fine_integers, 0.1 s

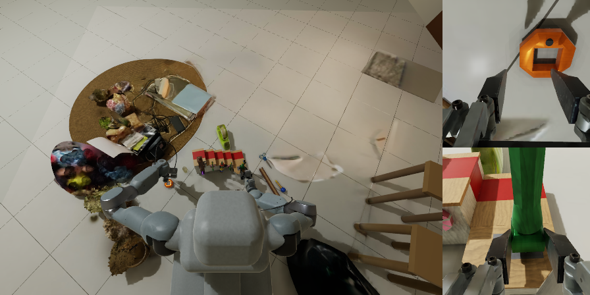R 467 -171 70, 86 18 -48, 21 -98 0, 32. L 370 421 67, 0 12 -99, -100 0 0, 44. Camera 27 25 1453, 41 -1 -91, 0 -100 2
46745,-17089,7005,-26031,-2722,-15414,3194,37023,42124,6716,-21580,21548,1294,4436

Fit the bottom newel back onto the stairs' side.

46766,-16998,6899,-26033,-2742,-15416,0,37004,42104,6717,-21583,21549,1294,4488
